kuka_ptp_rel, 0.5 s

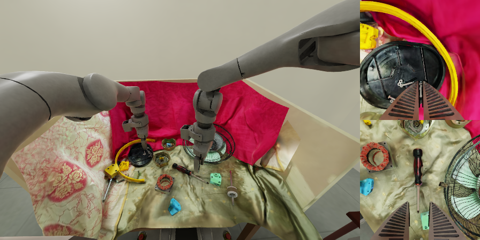R joints 42 -20 -126 -98 123 -61 -12, 285 -67 93, 0 0 -100, 86 -51 0, 44. L joints -23 8 158 -35 108 -13 60, 489 242 17, 1 0 -100, 99 14 1, 6. Base. Camera -118 25 614, 84 0 -54, -1 -100 0

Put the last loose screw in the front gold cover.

R: GRIP(44.8)
L: PTP_REL {A1 -0.38, A2 0.53, A3 -1.22, A4 -1.22, A5 1.17, A6 -0.44, A7 -0.86}
L: GRIP(0.4)
